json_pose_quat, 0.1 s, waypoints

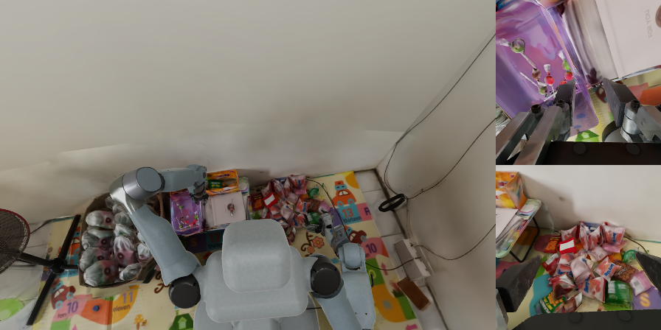R 303 -311 386, 78 26 -57, 32 -95 0, 101. L 412 236 343, -8 7 -99, -28 -96 -4, 31. Camera -86 18 1635, 48 -3 -88, -8 -100 -1
{"right": {"position": [0.303, -0.311, 0.386], "rotation": [0.074, -0.874, -0.144, -0.458], "gripper": 0.101}, "left": {"position": [0.412, 0.236, 0.343], "rotation": [0.027, -0.988, 0.142, 0.046], "gripper": 0.031}}

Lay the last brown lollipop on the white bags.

{"left": {"position": [0.411, 0.277, 0.343], "rotation": [0.051, -0.991, 0.111, 0.061], "gripper": 0.029}}
